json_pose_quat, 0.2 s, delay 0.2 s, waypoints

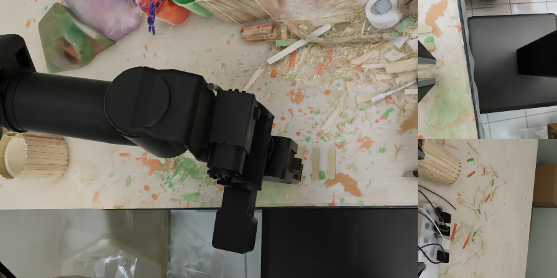R 364 -331 242, 80 20 -56, 26 -97 3, 107. L 157 25 40, -19 1 -98, 8 100 0, 18. Camera 152 -202 718, 8 47 -88, 3 -88 -47
{"right": {"position": [0.364, -0.331, 0.242], "rotation": [0.048, -0.876, -0.121, -0.464], "gripper": 0.107}, "left": {"position": [0.157, 0.025, 0.040], "rotation": [0.094, -0.042, -0.995, -0.003], "gripper": 0.018}}

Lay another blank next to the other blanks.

{"left": {"position": [0.164, 0.071, 0.047], "rotation": [0.075, -0.180, -0.981, -0.017]}}
